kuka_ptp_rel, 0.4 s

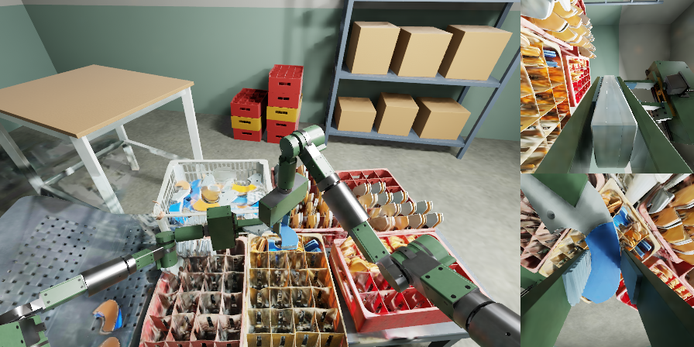R joints 156 -101 -118 -57 24 117 -11, 622 -62 328, 4 1 -100, 71 -70 2, 35. L joints -119 -77 148 -60 34 -44 -150, 648 7 304, 17 -98 -1, -1 -1 100, 12. Torso joints 570. Base. Camera 135 -1 908, 79 0 -62, 0 -100 -1

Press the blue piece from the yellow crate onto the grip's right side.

R: PTP_REL {A1 -1.00, A2 -0.84, A3 2.10, A4 0.08, A5 -2.72, A6 -0.10, A7 -1.63}
R: GRIP(18.1)
L: PTP_REL {A1 -0.01, A2 0.01, A3 0.02, A4 0.00, A5 -0.01, A6 0.00, A7 0.08}
L: GRIP(0.0)
